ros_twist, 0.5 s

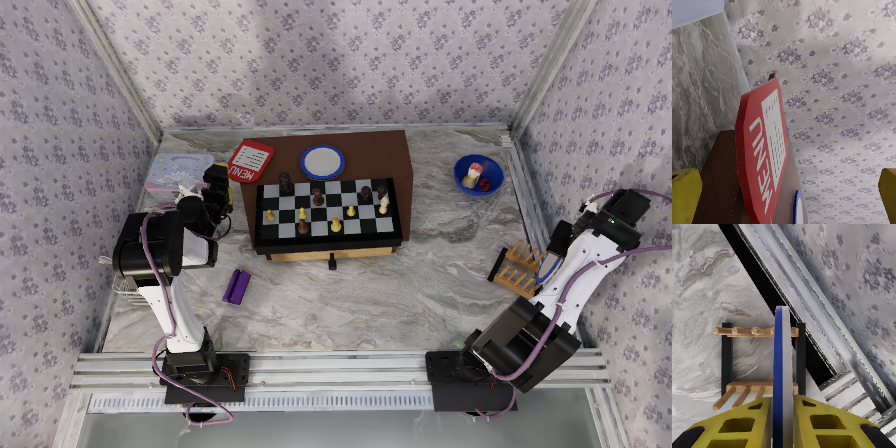R 210 -496 199, 37 -23 -90, -55 -83 -1, 8. L 465 293 126, 98 -19 -9, 7 -14 99, 87. Camera -171 -6 974, 50 1 -86, -1 -100 -1

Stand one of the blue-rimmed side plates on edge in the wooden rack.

right_twist: {linear: {x: 0.000, y: -0.001, z: -0.026}, angular: {x: 0.00, y: 0.00, z: 0.00}}
right_gripper: {position: 0.000}
left_twist: {linear: {x: 0.025, y: -0.002, z: 0.000}, angular: {x: 0.00, y: 0.00, z: 0.00}}
left_gripper: {position: 0.087}
